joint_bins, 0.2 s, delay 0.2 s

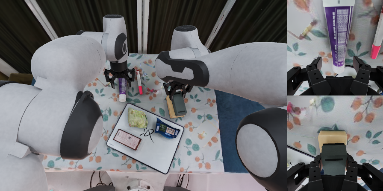R joints -8 29 18 -115 -10 119 -39, 499 -165 76, -37 -7 -93, 18 -98 0, 42. L joints -19 41 7 -94 -12 111 -54, 559 99 53, -41 -2 -91, 6 -100 0, 64. Camera 177 -7 853, 38 0 -92, 2 -100 1

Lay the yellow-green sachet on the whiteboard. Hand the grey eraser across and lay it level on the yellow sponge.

128 131 128 129 128 129 127 217 127 129 128 126 128 131 128 71
